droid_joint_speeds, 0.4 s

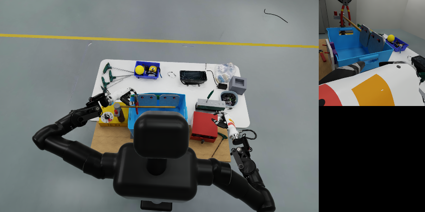R joints -30 -45 93 109 -65 -5 7, 362 -310 270, 45 89 -12, 89 -44 12, 24, tips -40 128 184, -44 175 203, -47 126 145, -65 132 133, -87 137 128. L joints -60 65 -24 -110 47 -4 16, 406 141 345, -2 -88 -48, 99 -7 8, 26, tips 36 107 197, 39 169 208, 41 119 149, 61 124 139, 84 127 136. Camera -169 -10 1284, 50 2 -87, 6 -100 2

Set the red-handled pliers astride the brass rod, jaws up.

[0.00, 0.00, 0.00, 0.00, 0.00, 0.00, 0.00, 0.68, 0.000, 0.000, 0.000, 0.000, 0.000, 0.000, 0.000, 0.000, 0.000, 0.000, 0.000, 0.000, 0.000, 0.000, 0.000, 0.15, -0.09, 0.09, 0.06, 0.16, 0.13, -0.12, 1.00, 0.000, 0.000, 0.000, 0.000, 0.000, 0.000, 0.000, 0.000, 0.000, 0.000, 0.000, 0.000, 0.000, 0.000, 0.000]
